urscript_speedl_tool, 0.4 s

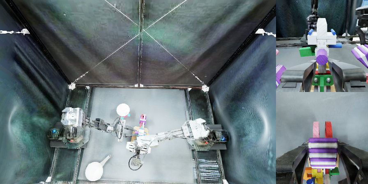R 16 1113 102, -4 99 -15, -98 -1 21, 45. L -3 1105 219, 99 2 -14, -14 0 -99, 19. Camera 1240, 1 90 44, 100 -1 0

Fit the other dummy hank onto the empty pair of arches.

speedl(in_tool([0.015, -0.002, 0.010, 0.00, -0.45, 0.00]), a=5) # right
rq_move(255) # right
speedl(in_tool([0.003, 0.004, 0.000, 0.01, 0.00, -0.01]), a=5) # left
rq_move(222) # left
